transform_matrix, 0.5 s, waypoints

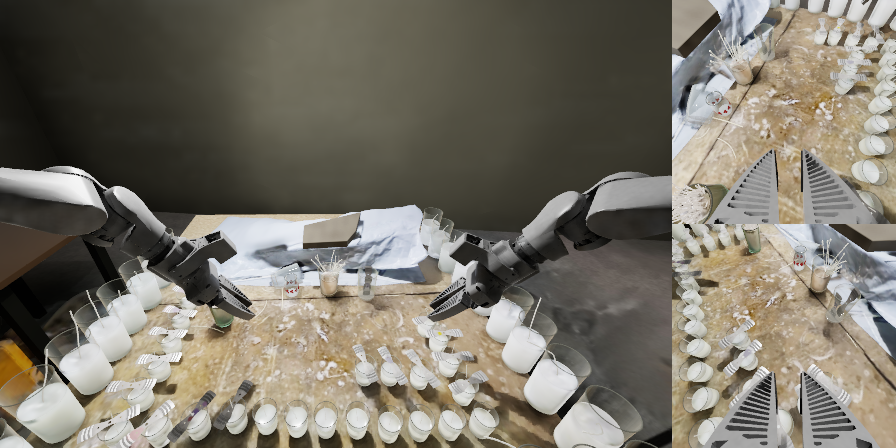R 507 -222 177, 21 46 -86, 91 -42 0, 31. L 509 230 178, 21 -46 -86, -91 -42 0, 32. Base. Camera 46 25 678, 87 -1 -50, -1 -100 1
right matrix: 0.365 0.907 0.212 0.507 0.782 -0.422 0.458 -0.222 0.505 -0.002 -0.863 0.177; gripper: 0.031
left matrix: 0.364 -0.908 0.208 0.509 -0.784 -0.420 -0.457 0.230 0.502 0.003 -0.865 0.178; gripper: 0.032
base: 0.000 0.000 0.000

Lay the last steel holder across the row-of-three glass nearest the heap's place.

done
